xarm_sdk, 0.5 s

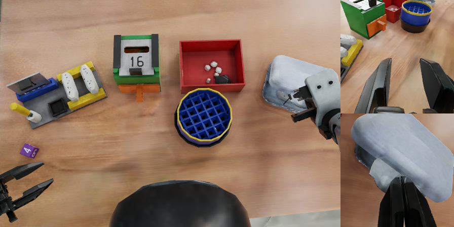R 280 -288 98, 60 -3 -80, 26 -94 22, 0. L 147 247 151, 48 -81 -34, -85 -53 7, 32. Camera 113 16 689, 25 -1 -97, -4 -100 0
right.set_servo_cartesian([280.1, -287.9, 98.4, 164.3, -33.9, 24.3])
right.set_gripper_position(0)
left.set_servo_cartesian([147.0, 247.0, 151.2, 168.5, -69.6, -47.4])
left.set_gripper_position(332)

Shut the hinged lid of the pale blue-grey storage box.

right.set_servo_cartesian([266.5, -279.7, 66.8, 165.0, -31.7, 26.6])
left.set_servo_cartesian([147.1, 247.2, 151.1, 168.5, -69.6, -47.4])
left.set_gripper_position(323)
